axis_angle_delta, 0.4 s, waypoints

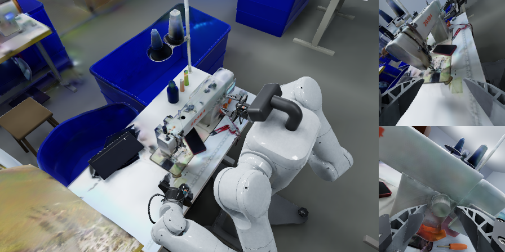R 306 -304 128, 98 -10 -18, 1 -86 50, 58. L 249 178 130, 41 -74 -53, -86 -13 -49, 78. Camera -29 470 1091, 34 -47 -82, -82 -57 -1

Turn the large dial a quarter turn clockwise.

right position: 0.8 0.1 0.2; rotation: 0.39 -0.73 -0.56 0.5; gripper: 5.8
left position: -2.4 -0.1 -0.6; rotation: 0.19 -0.27 -0.94 6.5; gripper: 7.9
